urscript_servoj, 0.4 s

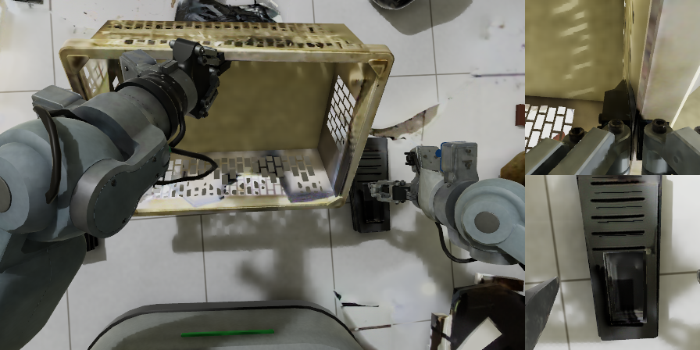R joints -35 17 -44 109 105 -32 39, 297 -334 146, 14 1 -99, 5 -100 0, 93. L joints 55 -70 -5 -121 -127 -24 -65, 476 -3 386, 59 -49 -64, 74 2 67, 2. Camera 293 14 886, 3 -11 -99, -1 -99 11
servoj([-0.6105, 0.2977, -0.7629, 1.9008, 1.8314, -0.5498, 0.6865]) # right
rq_move(21) # right
servoj([0.9514, -1.2217, -0.0850, -2.1161, -2.2086, -0.4174, -1.1374]) # left
rq_move(249) # left

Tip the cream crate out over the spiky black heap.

rq_move(19) # right
servoj([0.9555, -1.2496, -0.0907, -1.9215, -2.3183, -0.4631, -1.2971]) # left
rq_move(255) # left
